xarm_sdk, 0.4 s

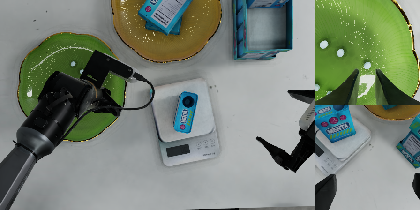R 258 -241 158, 36 53 -77, 81 -59 -2, 99. L 317 123 46, 1 -1 -100, -49 -87 0, 19. Camera 288 -29 805, 0 2 -100, -4 -100 -2
right.set_servo_cartesian([257.9, -241.2, 158.0, -178.5, -39.8, 53.0])
right.set_gripper_position(844)
left.set_servo_cartesian([317.1, 122.9, 45.7, 179.9, -0.6, -29.3])
left.set_gripper_position(158)

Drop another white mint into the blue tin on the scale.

right.set_servo_cartesian([257.9, -241.1, 157.8, -178.6, -39.7, 53.0])
right.set_gripper_position(850)
left.set_servo_cartesian([318.3, 122.7, 17.8, 179.8, -0.5, -29.4])
left.set_gripper_position(168)
